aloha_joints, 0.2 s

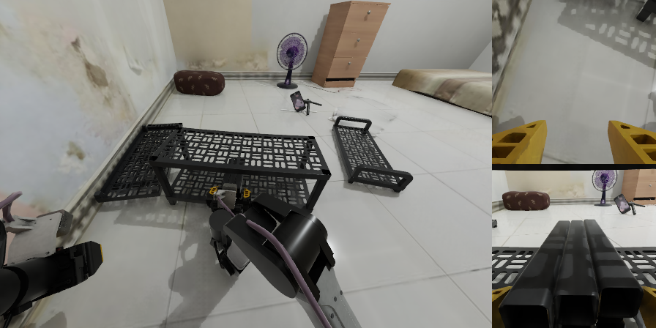R joints 44 135 55 84 52 -4, 438 27 95, 99 -13 4, -13 -99 1, 93. L joints 37 47 45 -55 9 13, 189 330 177, 53 21 -82, 36 -93 0, 47. Camera 59 -2 547, 76 -5 -65, -4 -100 3
[0.646, 0.814, 0.781, -0.954, 0.164, 0.226, 0.50, 0.775, 2.361, 0.964, 1.470, 0.907, -0.071, 0.99]

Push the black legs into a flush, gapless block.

[0.646, 0.814, 0.781, -0.954, 0.164, 0.226, 0.49, 0.769, 2.359, 0.970, 1.474, 0.903, -0.072, 1.00]
